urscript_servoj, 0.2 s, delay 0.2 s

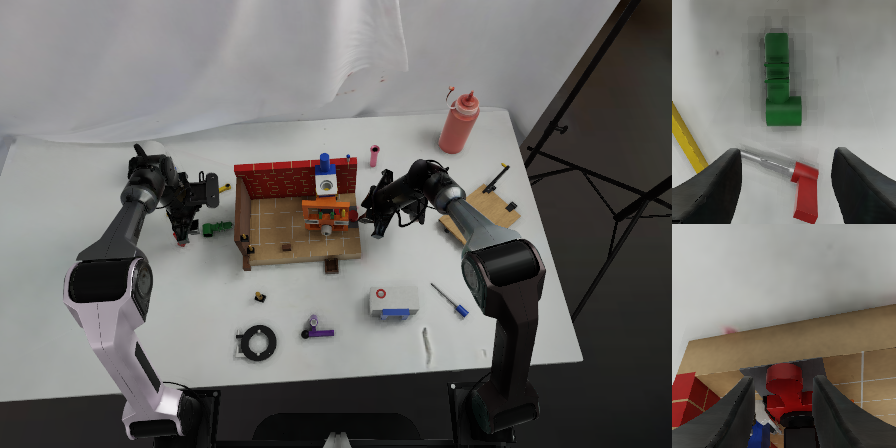R joints 17 124 -88 35 50 96, 427 -86 74, 12 49 -87, -98 21 -2, 33. L joints 3 119 -90 -2 64 86, 414 314 85, 3 -1 -100, -99 -13 -3, 51. Camera -7 -10 940, 42 0 -91, -3 -100 -1
servoj([0.2980, 2.1578, -1.5425, 0.6118, 0.8738, 1.6763]) # right
rq_move(170) # right
servoj([0.0551, 2.0828, -1.5677, -0.0325, 1.1221, 1.4955]) # left
rq_move(126) # left

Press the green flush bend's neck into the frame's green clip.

servoj([0.0633, 2.1306, -1.5829, -0.0418, 1.1075, 1.4907]) # left
rq_move(125) # left
